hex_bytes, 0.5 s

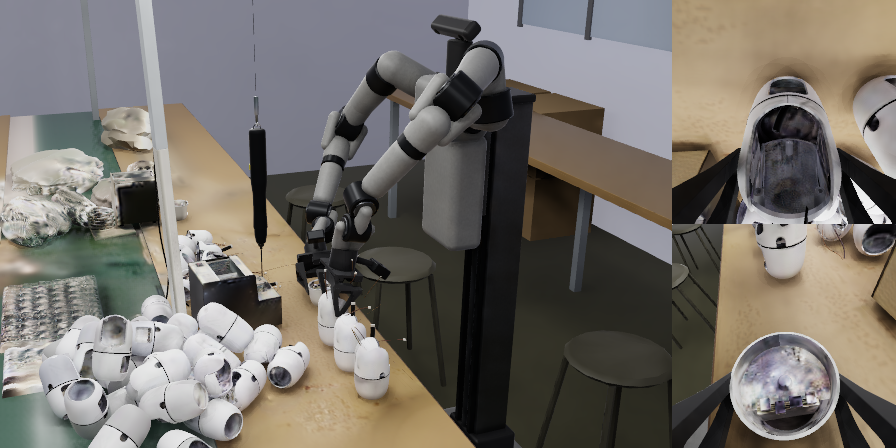R -32 815 1780, 16 45 -88, -99 10 -12, 69. L -5 763 1575, -19 98 -7, 35 0 -94, 67. Camera 857, 0 34 94, 100 0 0

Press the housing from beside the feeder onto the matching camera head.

7FC7FD8037E28088130137F380480580C7FC816000
